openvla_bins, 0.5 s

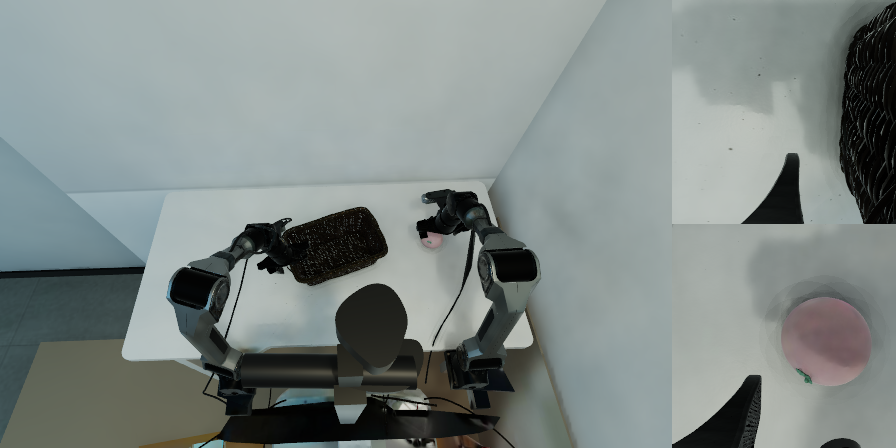R 320 25 1094, 1 36 93, 99 -16 5, 100. L -131 122 1072, 27 43 86, 90 -42 -7, 75. Camera 1044, -2 -52 -85

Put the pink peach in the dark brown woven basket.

128 145 171 127 128 128 153 81 111 57 146 131 125 254
